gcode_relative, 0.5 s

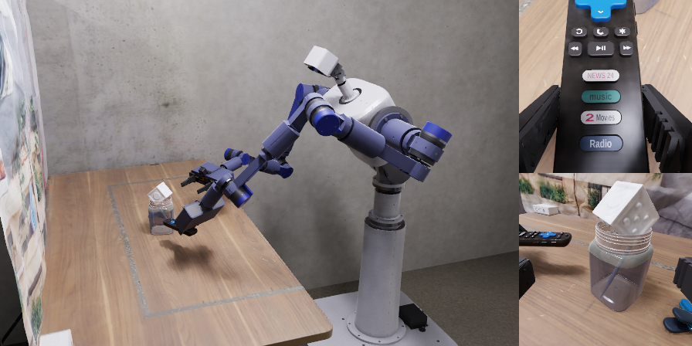R 712 -139 137, 86 50 -14, 51 -86 4, 82. L 779 96 85, 33 -55 -77, -85 -52 0, 41. Base. Head 0 55. Camera 1044 1703 871, -29 -89 -34, -95 31 0

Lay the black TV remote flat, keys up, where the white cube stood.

T1 G91 G1 X57.4 Y8.8 Z-14.1 A5.4 B-3.1 C-4.5 S82.0
T2 G91 G1 X49.0 Y2.8 Z-54.6 A-0.3 B0.3 C15.2 S0.0
M100 (base) 0.0 0.0 -0.3
